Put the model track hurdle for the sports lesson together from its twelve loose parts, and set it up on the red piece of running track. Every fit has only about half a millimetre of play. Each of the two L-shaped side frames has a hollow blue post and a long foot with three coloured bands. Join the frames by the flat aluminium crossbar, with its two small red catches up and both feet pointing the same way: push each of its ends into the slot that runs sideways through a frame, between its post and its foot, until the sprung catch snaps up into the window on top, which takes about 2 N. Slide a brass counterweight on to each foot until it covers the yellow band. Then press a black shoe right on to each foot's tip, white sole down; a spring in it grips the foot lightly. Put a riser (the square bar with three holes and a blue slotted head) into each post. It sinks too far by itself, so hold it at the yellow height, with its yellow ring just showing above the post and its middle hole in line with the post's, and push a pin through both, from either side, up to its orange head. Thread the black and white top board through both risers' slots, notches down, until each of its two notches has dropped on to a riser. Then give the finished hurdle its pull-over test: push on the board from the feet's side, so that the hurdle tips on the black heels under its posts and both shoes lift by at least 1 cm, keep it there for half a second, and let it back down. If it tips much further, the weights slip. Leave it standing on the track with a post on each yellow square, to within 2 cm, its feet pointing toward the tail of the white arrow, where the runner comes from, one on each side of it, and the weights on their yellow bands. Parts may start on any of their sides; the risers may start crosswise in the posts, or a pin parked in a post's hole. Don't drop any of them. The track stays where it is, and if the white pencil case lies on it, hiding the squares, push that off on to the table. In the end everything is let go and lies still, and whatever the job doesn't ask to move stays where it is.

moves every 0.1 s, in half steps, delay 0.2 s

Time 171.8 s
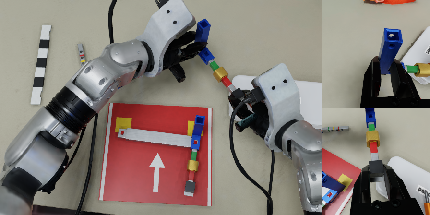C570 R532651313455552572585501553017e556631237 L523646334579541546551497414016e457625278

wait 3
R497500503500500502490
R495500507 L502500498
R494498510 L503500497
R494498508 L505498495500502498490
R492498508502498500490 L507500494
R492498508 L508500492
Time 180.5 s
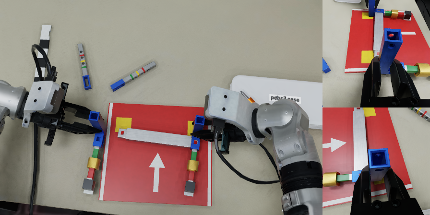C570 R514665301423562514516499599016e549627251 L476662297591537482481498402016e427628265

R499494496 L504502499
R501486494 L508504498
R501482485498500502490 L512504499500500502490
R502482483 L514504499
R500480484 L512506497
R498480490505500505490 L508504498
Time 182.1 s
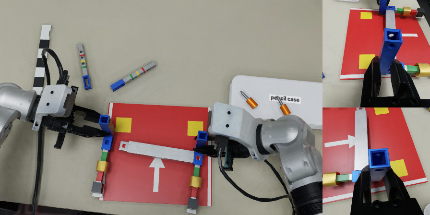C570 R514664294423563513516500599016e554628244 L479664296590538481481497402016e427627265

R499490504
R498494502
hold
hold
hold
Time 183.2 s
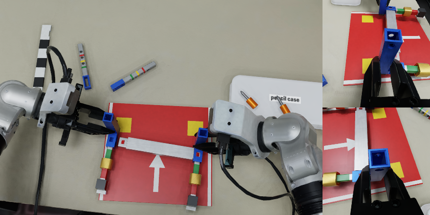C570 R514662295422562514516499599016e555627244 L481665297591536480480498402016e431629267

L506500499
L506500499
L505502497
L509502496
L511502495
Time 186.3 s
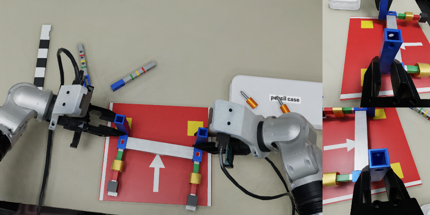C570 R514662295422562514516499599016e555627244 L486664296592535480480499402016e430628268

hold
hold
hold
hold
R503502505 L497502505500498502490
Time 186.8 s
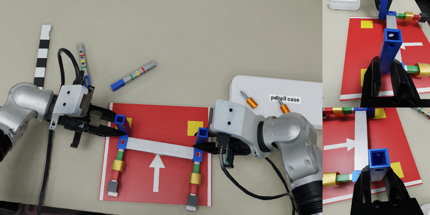C570 R514662295422562514516499599016e554627244 L487664296591535480479499402016e431628268

R507504511500502498490 L492502510501498504490
R506506519 L490504519499496506490
R507508523 L491506523499496506490
R507512521 L490508521499496506490
R507510513 L490506512
R507510511 L492506510
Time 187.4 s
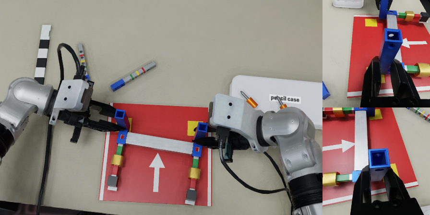C570 R514663297422561514517499599016e552627247 L486665299591537481480499402016e433628269

R507510513500502498490 L494506512
R505512515 L495508513
R505510513 L494506510
R504510509 L497506507
R501508506 L499506504
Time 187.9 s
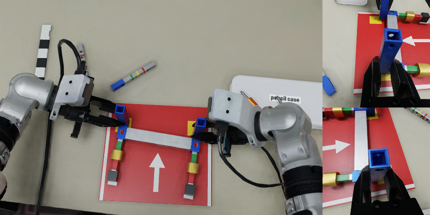C570 R514664300421560514517500599016e549628249 L486666301591538482481498402016e436628271

R503508503 L498504502
R503506503 L498504500
R503504503
R503504503 L498504498
R502504502
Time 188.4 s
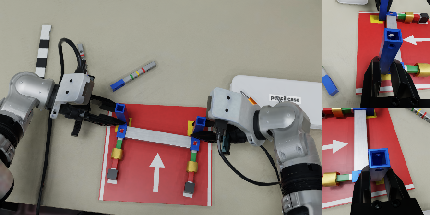C570 R514665301421560514517500599016e548628250 L486666302591538481480499402016e438628272

R502504502
hold
hold
hold
hold
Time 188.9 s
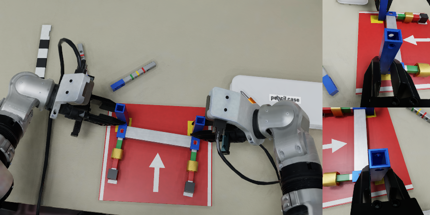C570 R513665301422561514516499599016e548628251 L486666302591538482481499402016e438628272

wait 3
R502500500500500500515 L498502500500500500515
R500500500500500500515 L500500500500500500515
R512482497500500500512 L484494502498492502512
R523464493 L472484504499488504500
R529448493 L467480509497482507500
R527442494 L479478515498478502500
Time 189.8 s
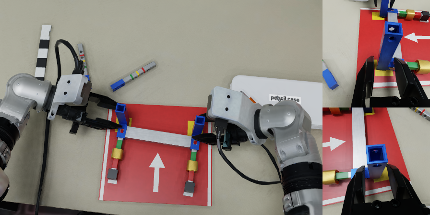C570 R515665301423562514518499598029e549627250 L483667302590541485484498401029e435628271

R521440495503496505500 L484484520498472502507
R519440494507496505500 L491488525500470502507
R496438499522492505500 L496488530500468502500
R476436503534490505500 L497490533500466502500
R457438508544488504500e518488482 L497492533500466502500
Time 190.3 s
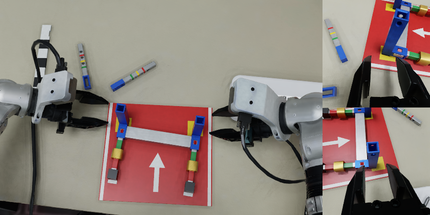C570 R521654300423562515517497599029e554623248 L478666305589546501503496400036e425624266

R454442506546488502500e515490484 L497492533502466502500
R450448505546486502500 L497492533502466502500
R446448506546484504500 L498492535502466502500
R468464505531490503500 L500490527502478500500
R472468504529492502500 L499490525502480500500
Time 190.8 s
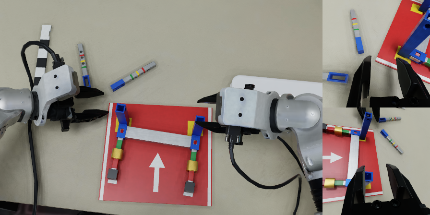C570 R513643301421555527509467594029e557621245 L477668312583551522528497404036e422623264

R474470504527494502500 L497492523502480502500
R470468503529492502500 L499492523502480502500
R480476500519494502500 L500490516502486500500
R484480502517494502500 L500488516502488498500
R486480501515496501500 L500488516502488498500
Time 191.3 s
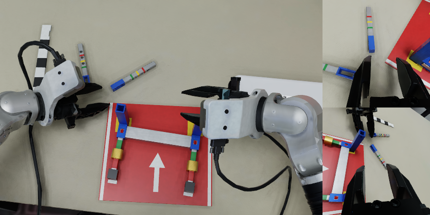C570 R507637302419548533504449586029e557621245 L477669316577553534542498409036e421622263

R486480501516496500500 L498488517502488498500
R486480501515496501500 L499488515502490498500
R488480503515496503500 L499490515502490500500
R486480501515494503500 L500490516502490500500
R488480501515496501500 L501488514503490497500
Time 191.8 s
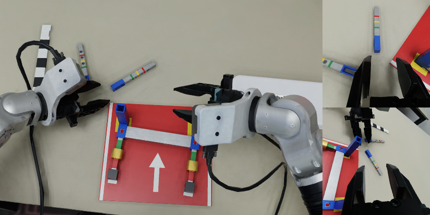C570 R504634303418545535502441581029e557621245 L476669318574554540549498413036e421622263

R492484500510496500500 L503486512503494497500
R496488501506498501500 L506484509503498495500
R500490500 L504486507
R500492500 L504486509
R500492500 L504486509
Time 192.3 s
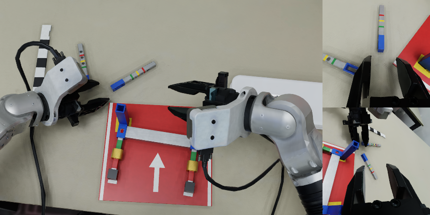C570 R502632303417543536501437577029e557621246 L476670319571555543552499415036e421623263

R500492500 L502488508
R500494500 L501494504
L500496502
hold
hold
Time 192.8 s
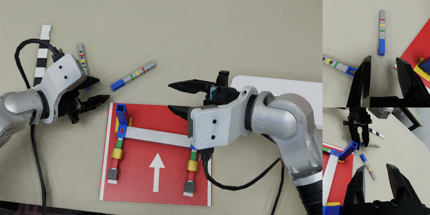C570 R502632303417542537501436577029e557621246 L476668320572554544553499415036e421623263

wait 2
L510510508
L517518513500500498500
L517524513
L510526508
L508522506
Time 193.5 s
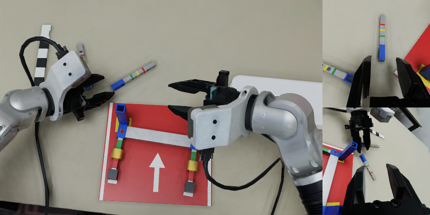C570 R502631303417542536501436577029e557621246 L479669322573552544553497415036e424624265

L509520504
L507518503
L509518502
L509518502
L506514501
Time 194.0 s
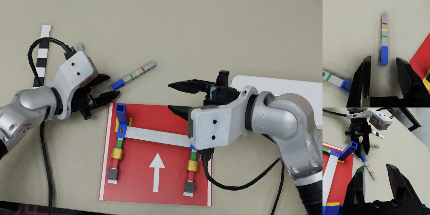C570 R502631303417542536501436577029e557621246 L481672323573552544554497416036e427627266

L502510500
L502508498
L503506497500502500465
L503504497500502500465
L503504497500502500479
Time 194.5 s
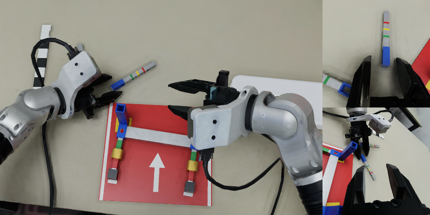C570 R502631303417542536501436577029e557621246 L481674324573552545554497416029e429627267

L502504498500502502492
L502504498500502502492
L500504498500502500492
L500504498
L500504498
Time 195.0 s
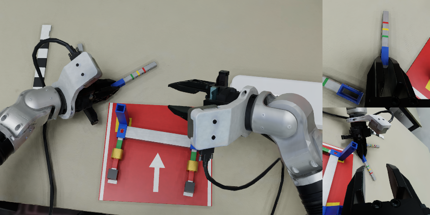C570 R502631303417542536501436577029e557621246 L482674324573552544553498415010e429628267

L500504498
hold
R488506501 L500482498
R474512504 L500464500
R466516505 L506444519510508506492
R466520505 L516430544522514507492
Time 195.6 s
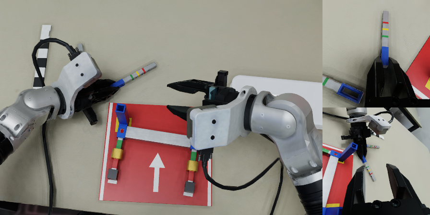C570 R501631303416541536501436577029e556622246 L481673323573553543552498415010e429627267

R479512505 L511446541520512508492
R491506504 L502458528521512512492
L504456518525518513492
L506442509532522515492
L509438494534524515492
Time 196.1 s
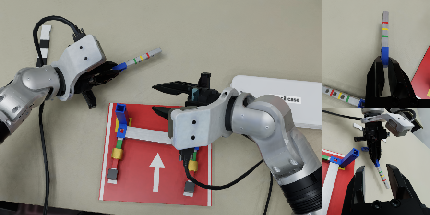C570 R496634304416541536502436577029e554623248 L483664329573553543544511411010e428622270

L507436478534524515492
L510434471536526514492
L509432459536526514492
L509436449534526515492
L506442437532524513492
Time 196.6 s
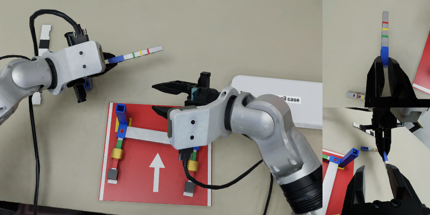C570 R496634304417542536501436577029e554623248 L482653326573554543525537411010e423615269

L506448433527520510492
L505452439524516507492
L507456449519514504492
L505466458515510501492
L503472467513508501492
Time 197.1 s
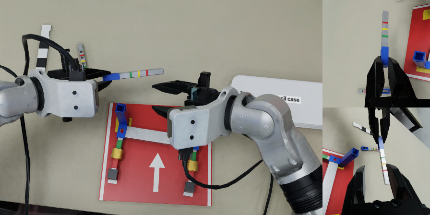C570 R496634304417542536501436577029e554623248 L481645313573554542507555417010e415606263

L504476472510506500492
L505476478510506500492
L502480483508504498492
L501482485508504498492
L501484485508504498492
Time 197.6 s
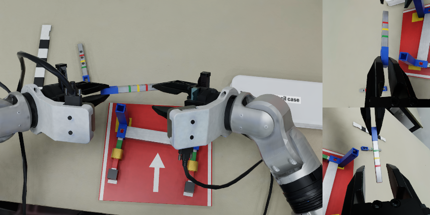C570 R496634304417542536501436577029e554623248 L481642306574554541502560420010e413601259

L501484485508504500492
L501484487506502501492
L503488493
L502492500
L501494504
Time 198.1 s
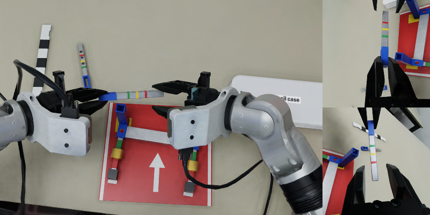C570 R496634304417542536501436577029e554623248 L481640303574553542499563422010e412598257

L500494502
L500492502
L500494502
L500496502
hold
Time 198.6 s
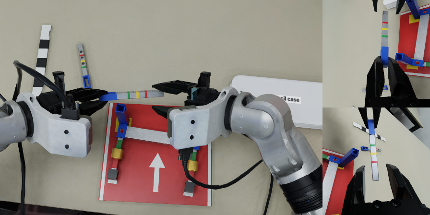C570 R496634304417542536501436577029e554623248 L481639303574553542499563423010e412598257

hold
hold
hold
R489506505
R477510509
R478512511
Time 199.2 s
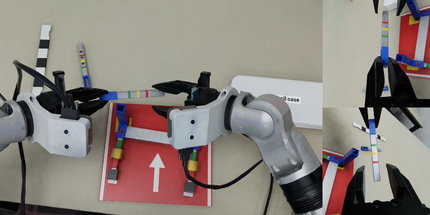C570 R496634304417542536501436577029e554623248 L481639303574552542499564423010e412598256

R484512510
R488510509
R485508507
R487508507
R491506504
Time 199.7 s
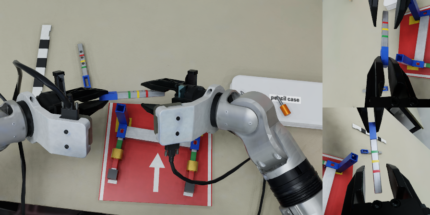C570 R491636306417542536501436577029e551624250 L481639303574552542499564423010e412598256

R493506506
R489506507
R491504504
R496502501
R500500500502500500471
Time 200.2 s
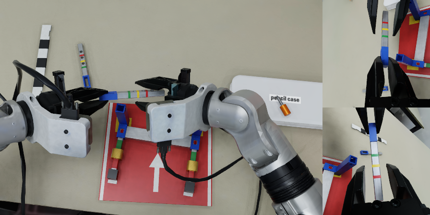C570 R489637307417542536501436577029e549625252 L481639303574552542499564423010e412598256

R500500500502500500471
R500500500502500500484
R500500500502500500491
R500500498500500500491
R500500498500500500491
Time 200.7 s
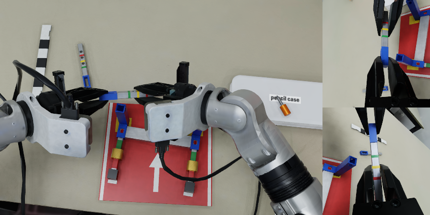C570 R489637307417542537501435576010e549625252 L481639303574552542499564423010e412598256

hold
hold
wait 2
L500500500500500500516
L500500500500500500516
L500500500500500500512
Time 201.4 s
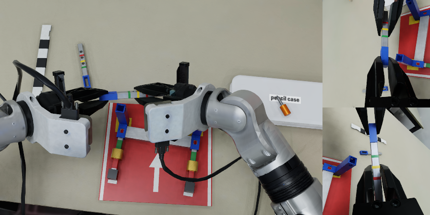C570 R489637307417542537501435576010e549625252 L481639303574552542499563423011e412598256

hold
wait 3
R521502503
R543502507
R549494509501506514491
R546484512502514526491
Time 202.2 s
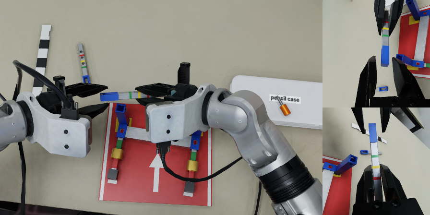C570 R490638307417542537501435576010e549625251 L481639303574552542499563423024e412598257

R533478511504518536491 L506494507491498488507
R528472514505522540491 L511488514481494478507
R522470514505522542491 L517484519473492469505
R522470514505522540491 L518480518470492468500
R517470513505520540491 L518478518472492465500
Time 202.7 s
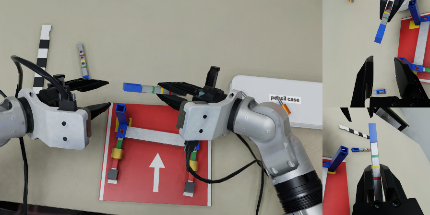C570 R499637309415525546522438575010e552629246 L482638304577549540506558419031e412599257

R515472513505520540491 L519476520472492465500
R513474513505520542491 L519476520472492465500
R516476515505522540491 L519476520472492467500
R514478515503522540491 L518474516472492467500
R510480516503522540491 L520472516472492467500
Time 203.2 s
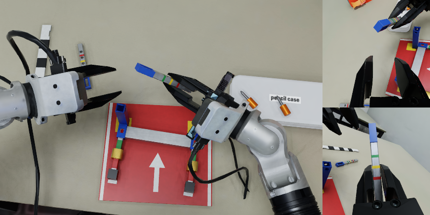C570 R502632312420500560551448568010e550635242 L487634308585538536523535409031e414604260

R507482515503522540491 L520472514472492465500
R507484515503522540491 L522472514472492465500
R507484515504522538492 L521470512472492465500
R505486515504520538491 L521470510472492467500
R504492509503512524491 L521466510472492467500
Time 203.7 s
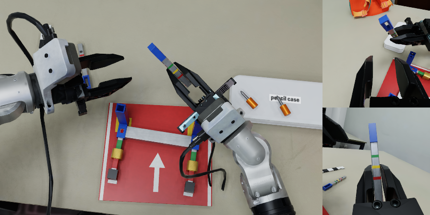C570 R504629316435477573575466556010e545640240 L491629311591524535534507406031e416609263

R501496504501506512491 L523466509472492467500
L522466507475494469500
R495500497 L520470506479494472500
R493500497 L515474505483496477500
R493500497 L511480502490498484500
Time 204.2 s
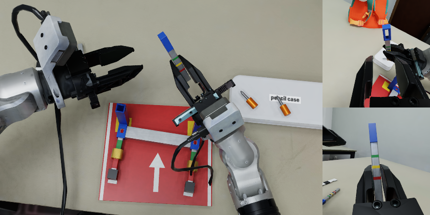C570 R506628318446468577584477549010e541643240 L496622313592511537539479410031e418612265

R495500497 L509482502491498486500
R495500497 L511480502490498484500
R495500497 L515478503486496483500
L513478501488496482500
L510482500493498487500e506516501
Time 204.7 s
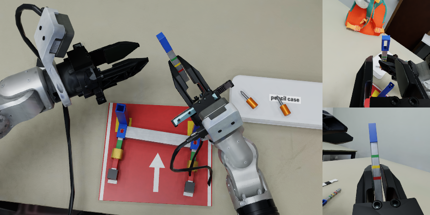C570 R505628317445468577584477550010e540643240 L498619314592504540538465414031e419614265

L507486496498502492500e504514501
L505488497
L503490497
L503492497
L503492497
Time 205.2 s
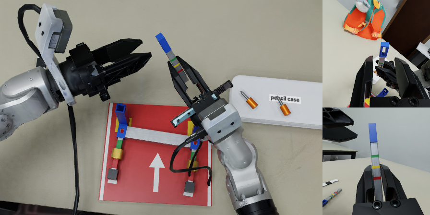C570 R505628317445467577584477550010e540643240 L499617314591500541538458417031e420616266

L503494497
L503496497
L503496497
L503498497
hold
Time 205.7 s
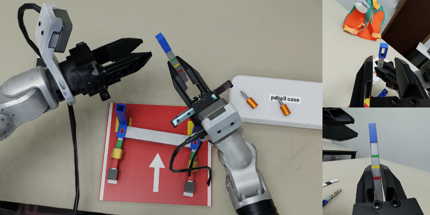C570 R505628317445467577584477550010e540643240 L499617314591500541537458417031e420616266

hold
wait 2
L512502508498502500500
L523502511
L524508515497502503500
L518514515497500505500
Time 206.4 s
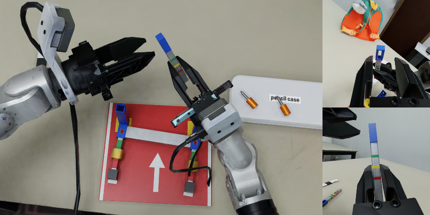C570 R505628317445467577584477550010e540643240 L501615314592498539535459416031e421616266

L513512513
L513512511
L512510510
L508508508
L508506508
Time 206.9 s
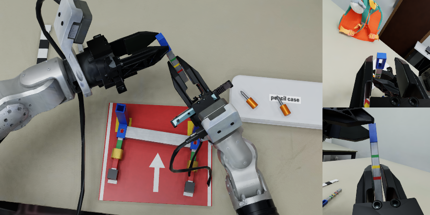C570 R505628317445467577584477550010e540643240 L505616316592499538535459416031e425617270

L510506508
L508506506
L503508503
L498506502e504510499
L500504502498500500469
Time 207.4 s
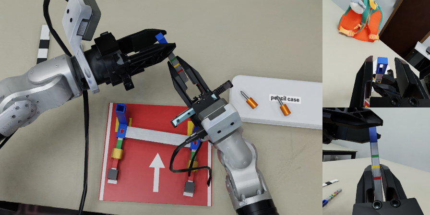C570 R505628317445467577584477550010e540643240 L507616317592500538535459416031e427618271

L498502502498498500469
L497500505500498500483
L500500500500500500489
L500500500500500500489
L500500500500500500489
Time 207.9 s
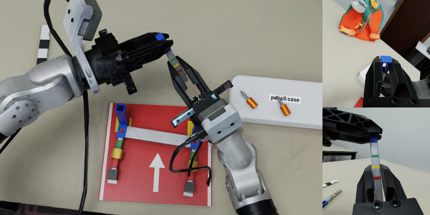C570 R505627317445467577584477550010e540643240 L507617318592501539535458416013e427619271

hold
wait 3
R502500500500500500515
R500500500500500500515
R511494485502500500512
R523488472
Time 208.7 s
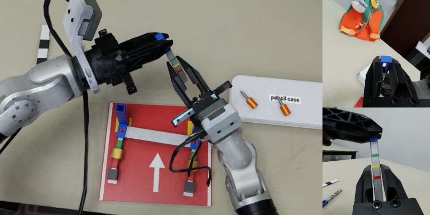C570 R505628317445467577584477550017e541643239 L507617318592501539536458416013e427619271

R534490468495500497500
R539494471489500496500
R544510478478498493515
R548522485472498492515
R552530493467500491509 L485506489515500503490
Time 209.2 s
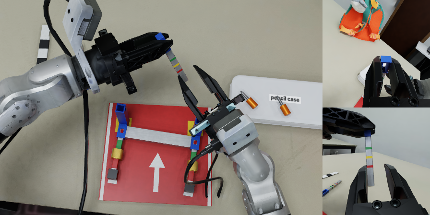C570 R511629312444475579583476551027e547642233 L507617318592501539536458416013e427619271

R551532497465500489500 L471510480532498505490
R551534497465500489500 L460508470543504511490
R551536497465502489500 L462500468546510514490
R551532499467502489500 L460500468542516521490
R551532501466502487500 L462504468536520525490
